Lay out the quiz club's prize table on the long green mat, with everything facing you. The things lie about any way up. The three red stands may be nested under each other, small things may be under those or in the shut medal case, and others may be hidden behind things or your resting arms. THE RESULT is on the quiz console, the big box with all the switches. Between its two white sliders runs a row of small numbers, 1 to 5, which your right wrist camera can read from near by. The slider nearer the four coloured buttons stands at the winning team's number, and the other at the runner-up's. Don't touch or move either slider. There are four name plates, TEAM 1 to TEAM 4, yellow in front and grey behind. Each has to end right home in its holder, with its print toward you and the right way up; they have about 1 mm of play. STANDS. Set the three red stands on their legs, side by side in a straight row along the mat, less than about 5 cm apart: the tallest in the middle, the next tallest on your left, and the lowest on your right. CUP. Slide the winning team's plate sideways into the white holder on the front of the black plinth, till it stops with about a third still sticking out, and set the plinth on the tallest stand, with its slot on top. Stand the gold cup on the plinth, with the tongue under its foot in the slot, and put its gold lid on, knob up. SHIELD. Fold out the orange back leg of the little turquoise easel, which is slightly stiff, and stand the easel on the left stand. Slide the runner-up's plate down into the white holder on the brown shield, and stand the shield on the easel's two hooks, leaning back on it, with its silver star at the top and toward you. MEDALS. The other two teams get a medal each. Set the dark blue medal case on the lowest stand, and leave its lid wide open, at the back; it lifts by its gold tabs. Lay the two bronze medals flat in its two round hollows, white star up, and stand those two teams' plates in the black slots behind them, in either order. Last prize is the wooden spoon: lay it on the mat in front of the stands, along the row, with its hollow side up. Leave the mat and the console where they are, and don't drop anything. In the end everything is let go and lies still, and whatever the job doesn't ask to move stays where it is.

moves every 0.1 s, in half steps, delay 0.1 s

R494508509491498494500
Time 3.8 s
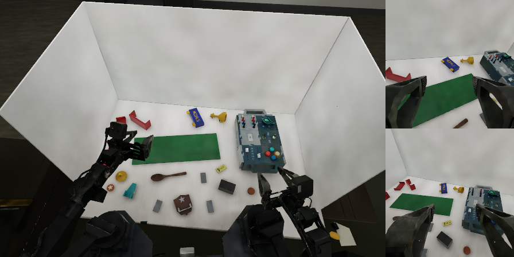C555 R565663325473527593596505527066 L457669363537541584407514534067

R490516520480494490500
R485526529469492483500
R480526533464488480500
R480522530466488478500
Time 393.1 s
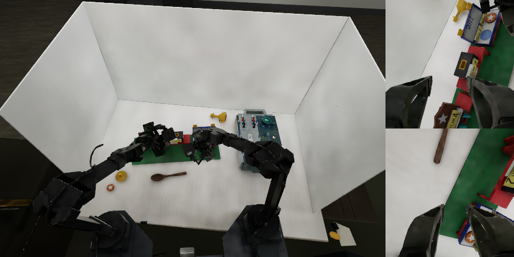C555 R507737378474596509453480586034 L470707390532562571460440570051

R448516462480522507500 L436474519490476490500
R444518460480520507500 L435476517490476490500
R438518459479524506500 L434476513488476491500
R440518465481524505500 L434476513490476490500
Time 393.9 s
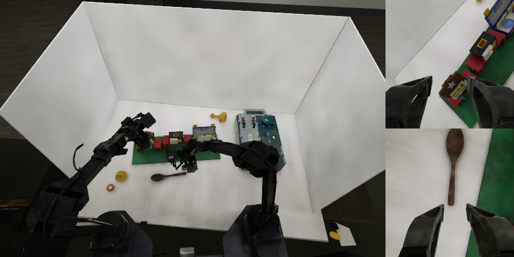C555 R488743363468595495476497597034 L449701391520571568434458563051

R429550486494508502500 L433474498491474489500
R431556492 L435476497491474492500
R453538498 L427472493490470490500
R474518502 L422470487489468489500
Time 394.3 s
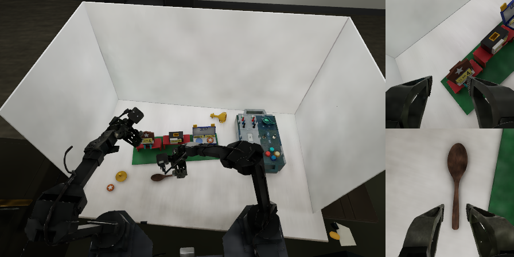C555 R478751360468594493479500598034 L438698390514574565422468554051

R488506507 L440476491491476492500
R492506506 L439476486491474492500
R493504508 L434474480490468490500
R493504508 L443476485494476492500
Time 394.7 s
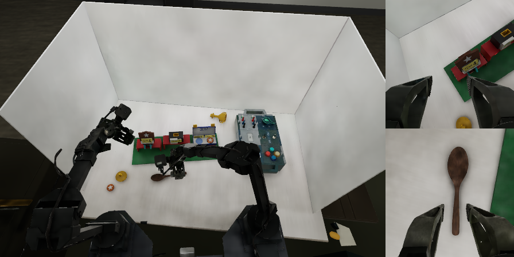C555 R476752359468594493479500598034 L428696386508578561412477541051

R495504506 L441474482494474492500
R496500505 L438474472490468490500
R500500503 L450478481492476493500
L448478475492474493500
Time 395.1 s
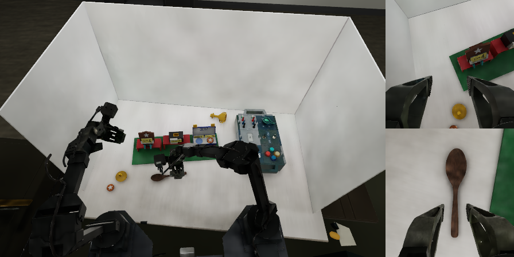C555 R475752360467594493480500598034 L418693381503582558405485526051

L444476467491468492500
L439472456490462490500
L441470452490460490500
L453474448487460490500
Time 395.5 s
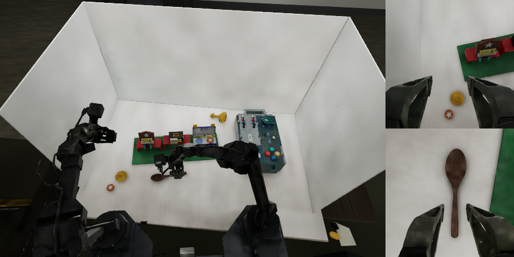C555 R475752360467594493480500598034 L409690374497585552401493507051

L462478451488462491500
L476484468494474495500
L496492485497486500500
L515500496498494501500
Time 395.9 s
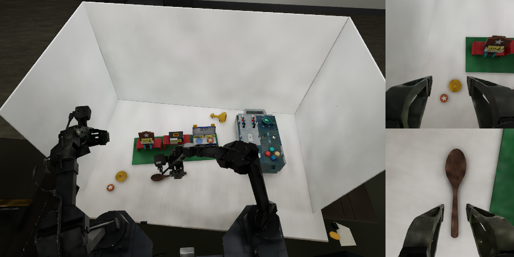C555 R475752360467594493480500598034 L405687366492588546401498487051

L523504497
L526508498497500500500
L518510497
L514508499
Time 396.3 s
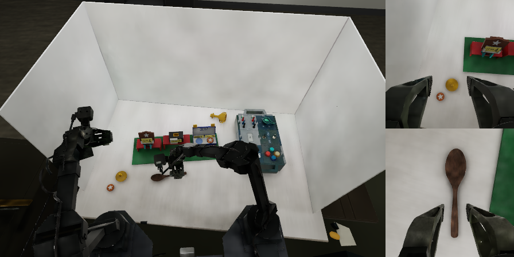C555 R475752360467594493480500598034 L408687365491588546401499484051

L514508499498500501500
L514510499
L516508501498500501500
L508508501
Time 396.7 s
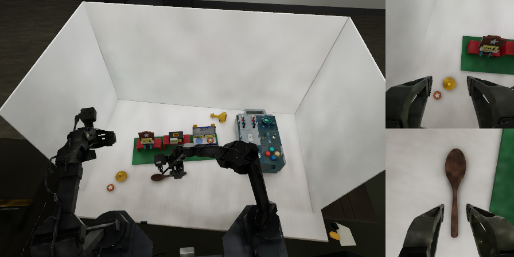C555 R475752360467594493480500598034 L411687365491588546402499482051

L504506502
L500506503
L498504501
L500504503
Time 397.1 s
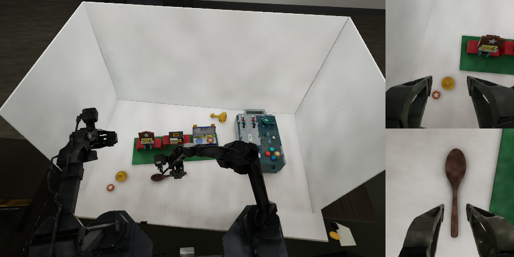C555 R475752360467594493480500598034 L412688365491588546402499482051

L498504501
L498506501
L500504503
hold
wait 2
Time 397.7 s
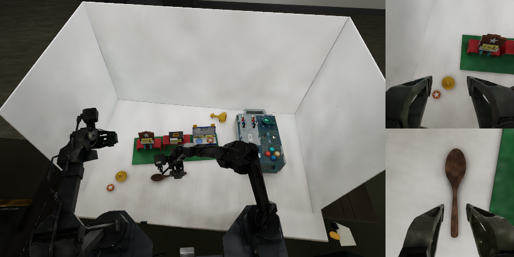C555 R475752360467594493480500598034 L412688365491589545402499482051

hold
R490516500
R483528498501500502500
R478524501
R476518501
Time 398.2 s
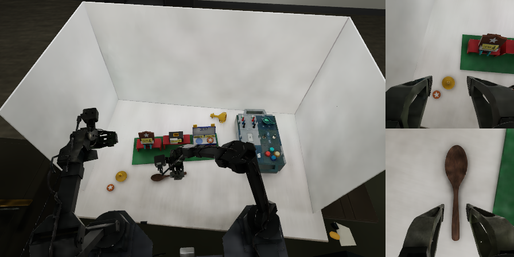C555 R475756360467594493482501598034 L412688365491589545402499482051

R478516497
R479514499
R480514497
R483504501
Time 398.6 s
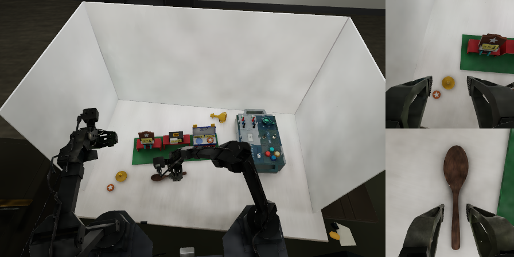C555 R474760360467594493482501598034 L412688365491589545402499483051

R484506499
R483506501
R480508500
R483504501
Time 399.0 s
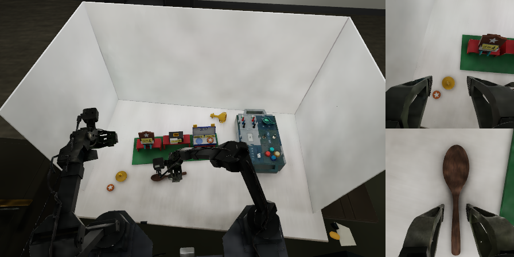C555 R473762360467594493482501598034 L412688365491589545402499483051

R484500499
R487496500
R487494500
R487494500
R487494500
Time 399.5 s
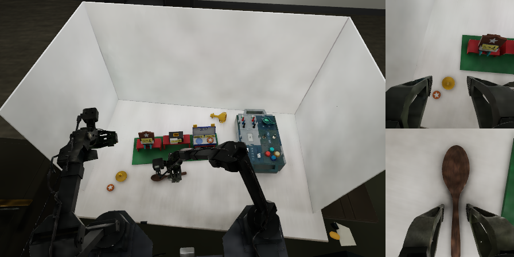C555 R472763360467594493482501598034 L412688365491589545402499483051

R490494500
R496496501
hold
hold
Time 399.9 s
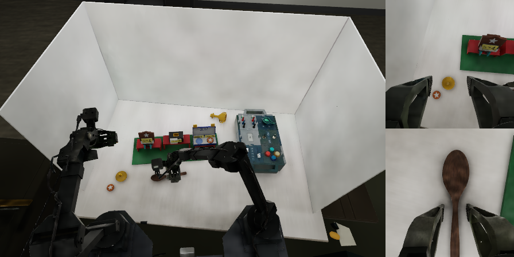C555 R471762360466594494481500598034 L412688365491589545402499483051

hold
R500500500500500500466
R500500500500500500466
R500500500500500500480
R500500500500500500490
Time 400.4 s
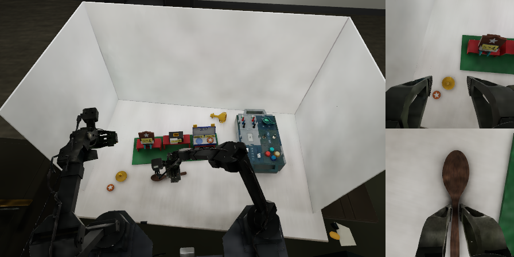C555 R471762360466594494481500598011 L412688365491589545402499483051

R499500498500500500490
R500500500500500500490
R500484500
R500468500
R500438500
R494404505
R501386522502502503490
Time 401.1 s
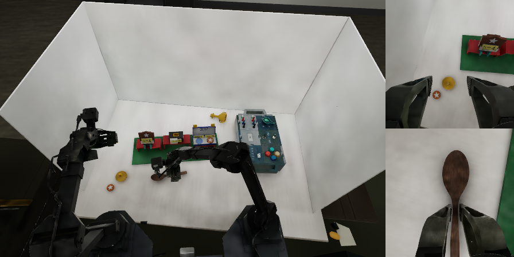C555 R471757359467594493481501598011 L412688365491589545402498483051

R516384538501504502490
R531414557503506500490
R544444574503510500490
R551464579502512499490
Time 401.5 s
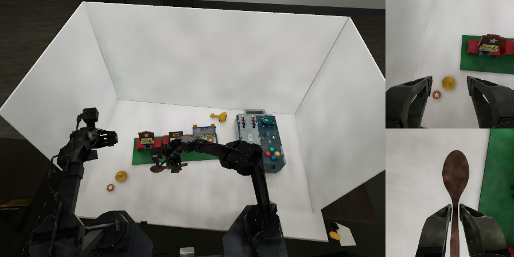C555 R474742364467594493482501598011 L412688365491589545402498483051

R552474578502510499490
R553484575503508500490
R553490573503508500490
R552510568500508500490
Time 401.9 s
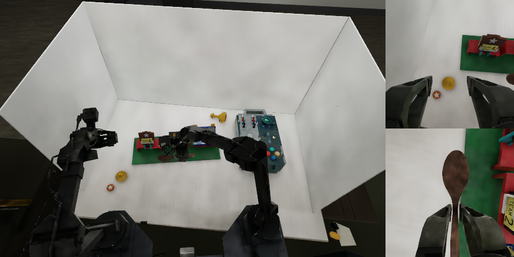C555 R482739377468594496487500599011 L412688365491589545402498483051

R553528563499508498490
R549538558497508500490
R534554537498508501490
R521566521
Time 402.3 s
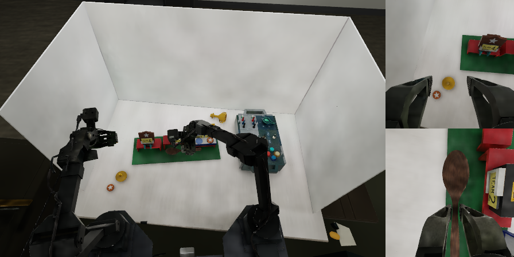C555 R490743387467595497490500599011 L412688365491589545402498483051

R513566507
R513562497
R514544495
R514536495495502496490
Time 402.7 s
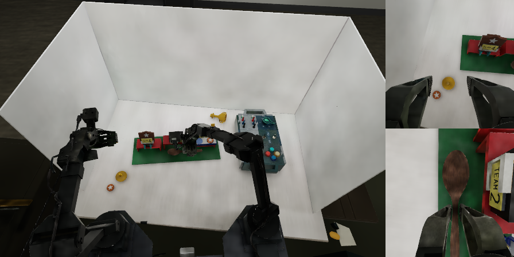C555 R491752390466594499491498600011 L412688365491589545402498483051

R515536493495502496490
R514534495
R513528497
R512526496
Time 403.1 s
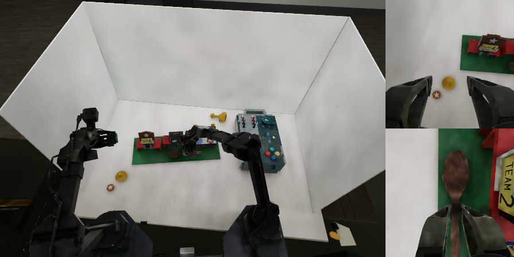C555 R491756389467594498490499600011 L412688365491589545402498483051

R514524495
R515524496
R513524497
R511524494
